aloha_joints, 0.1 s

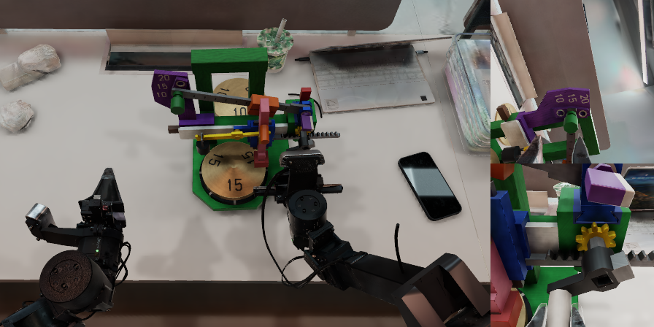R joints 39 107 47 46 29 9, 428 -63 131, 96 17 -23, 17 -98 -3, 15. L joints -43 42 25 19 -53 -76, 278 230 285, 99 16 -3, 6 -19 98, 19. Camera 17 -5 862, 48 4 -88, 11 -99 1
[-0.749, 0.741, 0.434, 0.340, -0.919, -1.335, 0.21, 0.678, 1.871, 0.820, 0.806, 0.498, 0.149, 0.17]

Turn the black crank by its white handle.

[-0.749, 0.741, 0.434, 0.340, -0.919, -1.335, 0.20, 0.655, 1.880, 0.794, 0.813, 0.497, 0.129, 0.00]
